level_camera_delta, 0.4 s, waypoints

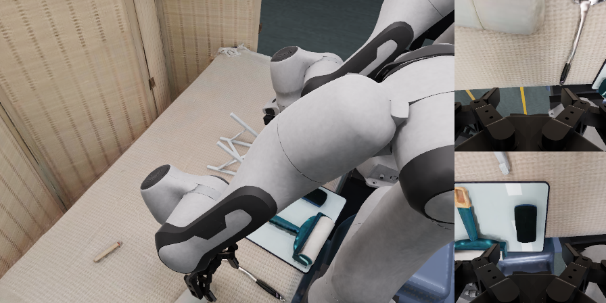R 228 802 672, 27 94 -19, 56 0 83, 85. L -8 817 302, 39 88 -27, 57 0 82, 85. Camera 959, 0 76 65, 100 0 0

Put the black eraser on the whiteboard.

R503504499500500499500
